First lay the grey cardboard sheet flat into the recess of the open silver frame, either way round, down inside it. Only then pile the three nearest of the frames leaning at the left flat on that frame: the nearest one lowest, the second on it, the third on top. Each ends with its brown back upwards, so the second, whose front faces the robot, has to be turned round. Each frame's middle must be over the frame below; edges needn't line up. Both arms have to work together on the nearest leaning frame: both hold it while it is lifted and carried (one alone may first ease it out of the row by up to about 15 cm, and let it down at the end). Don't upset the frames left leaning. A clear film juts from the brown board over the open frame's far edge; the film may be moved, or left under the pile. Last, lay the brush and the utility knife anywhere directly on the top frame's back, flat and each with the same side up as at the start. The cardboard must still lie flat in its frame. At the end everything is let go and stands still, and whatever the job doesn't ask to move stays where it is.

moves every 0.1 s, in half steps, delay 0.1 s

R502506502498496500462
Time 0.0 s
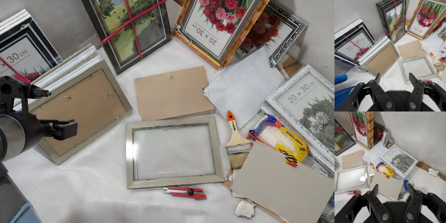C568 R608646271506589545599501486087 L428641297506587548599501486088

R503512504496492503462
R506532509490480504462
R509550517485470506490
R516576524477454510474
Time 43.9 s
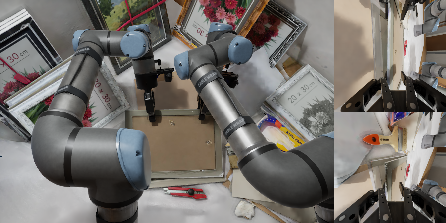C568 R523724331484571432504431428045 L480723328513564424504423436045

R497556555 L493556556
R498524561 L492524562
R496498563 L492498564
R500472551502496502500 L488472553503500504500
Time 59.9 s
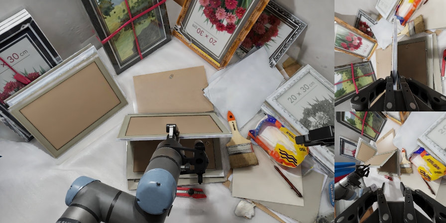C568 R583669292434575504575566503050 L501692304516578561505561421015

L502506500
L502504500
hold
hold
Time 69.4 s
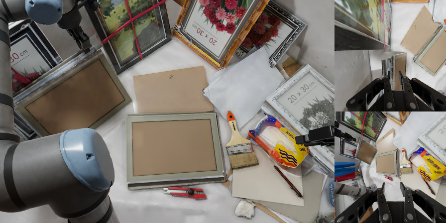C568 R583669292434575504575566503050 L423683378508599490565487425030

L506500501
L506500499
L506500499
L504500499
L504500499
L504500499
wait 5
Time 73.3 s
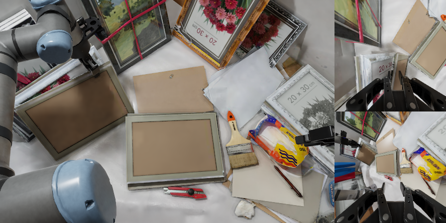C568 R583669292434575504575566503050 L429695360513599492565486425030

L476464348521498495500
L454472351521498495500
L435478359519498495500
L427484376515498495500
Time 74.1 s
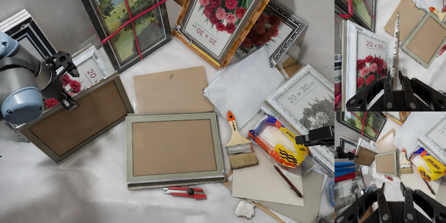C568 R583669292434575504575566503050 L417689328517598505566492425030

L480498477
L490500485500500500484
L495500493500500500485
L497500494500500500485
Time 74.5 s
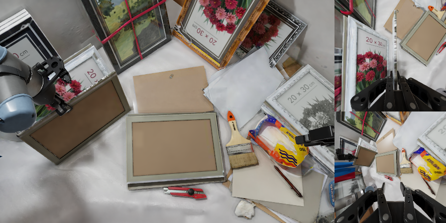C568 R583669292434575504575566503050 L414689326518598506565492425015

L497500494
L497500496
L499500496
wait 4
L497490496
L495480495
L495448493
L493418493
L505396493498502500490
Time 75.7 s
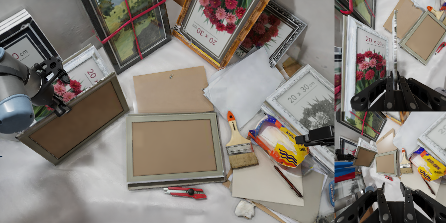C568 R583669292434575504575566503050 L414686324519598506565492425015

L519386491496504499490
L557398487489512498490
L590414482485520494490
L634438477478528491490
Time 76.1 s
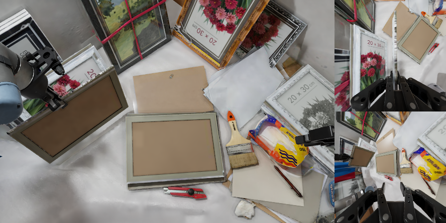C568 R583669292434575504575566503050 L417675323519598503564490424015

L666456471472536488490
L687476468468540487490
L701488466463544486490
L705504465463546484490
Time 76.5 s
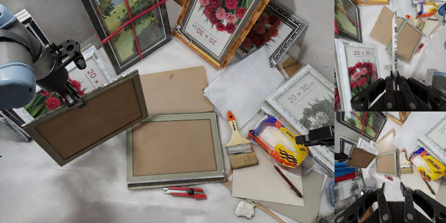C568 R583669292434575504575566503050 L435669320523597490552479418015

L707518467463546484490
L705532467463546484490
L703544467463546484490
L697552468463544486490
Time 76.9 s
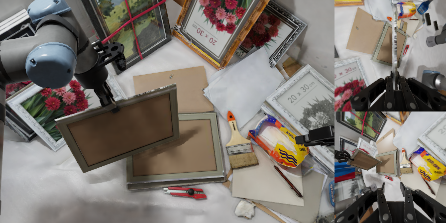C568 R583669292434575504575566503050 L459670316526592470534462414015

L694558469465542485490
L670564475468538487490
L650568478472534488490
L613572484478526491490
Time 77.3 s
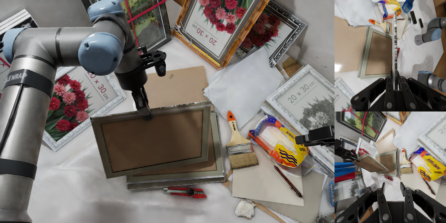C568 R583669292434575504575566503050 L482677312524585453516448416015

L584572491485520492490
L554564495489514496490
L536554498493510497490
L522538500495506497490
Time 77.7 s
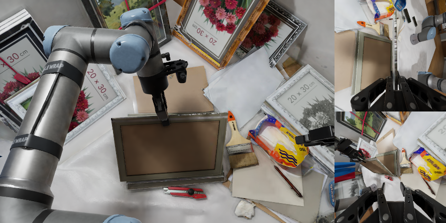C568 R583669292434575504575566503050 L494686311522580444506441419015

L512524500
L508514501
L504508501
L504504501
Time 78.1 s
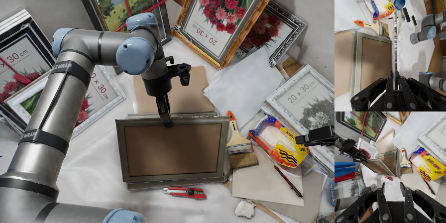C568 R583669292434575504575566503050 L495689310522579443505440420015

L502502502
hold
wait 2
L501506506494502503530
L500512512489504506530
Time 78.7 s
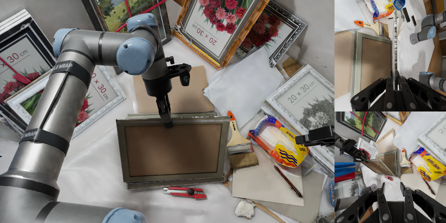C568 R583669292434575504575566503050 L495689311522579442505440420015

L498530529479508509530
L495548545471510511530
L492576566467512511519
L491598582467512511500
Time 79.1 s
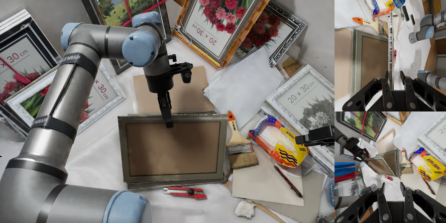C568 R583669292434575504575566503050 L495692314519575436504435425043

L492618586475510508500
L492634586483506505500
L492636576490504504500
L493634568
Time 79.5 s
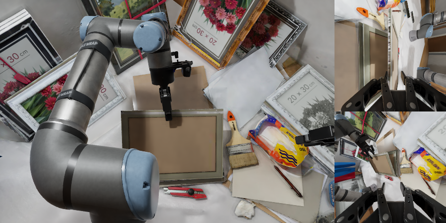C568 R583669292434575504575566503050 L495705324513568427504427432045

L493620556
L493608548
L494580550
L493556556
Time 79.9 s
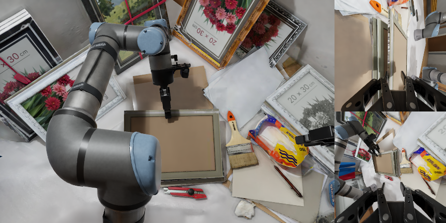C568 R583669292434575504575566503050 L494720331513566426504425433045

L493522560
L494498564
L494472550502504500500
L495454535504508497500
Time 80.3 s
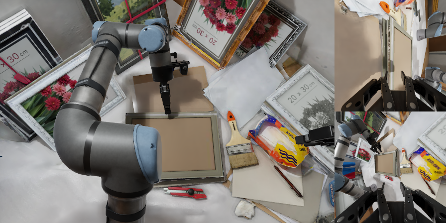C568 R583669292434575504575566503050 L494724338513567427504426433045

L498432514507518495500
L500414498513526490500
L504390477520542485500
L508366462525556480500
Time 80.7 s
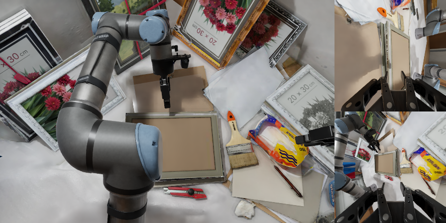C568 R583669292434575504575566503050 L494717340510568427498427431045

R497506507497500496500 L515376431532570475500
R492514511497498492500 L523394401536582472500
R482536529495494483500 L531436363541592467500
R473556545494492473500 L538474334545598464500
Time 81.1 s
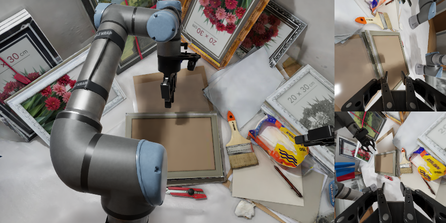C568 R582669292435576504576565503050 L496703333499576435472438427045

R462584565489488459500 L542506309547604462500
R452604581488484449500 L546528294549606462500
R444618592485482442500 L548540284549608462500
R439626599484480436500 L548546282551608462500
